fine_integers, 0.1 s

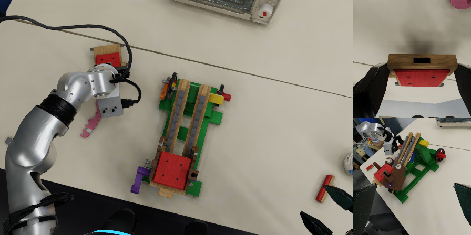R 205 -273 220, 53 81 -25, 67 -58 -46, 81. L 410 189 47, 42 18 -89, -38 93 1, 68. Camera 143 -40 808, 25 6 -97, 23 -97 0
20537,-27311,21953,-19215,-4889,-11307,8112,41022,18874,4667,-5099,26261,1376,6795

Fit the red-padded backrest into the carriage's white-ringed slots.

20519,-27310,21930,-19230,-4893,-11291,8180,41020,18794,4772,-5206,26278,1150,2743
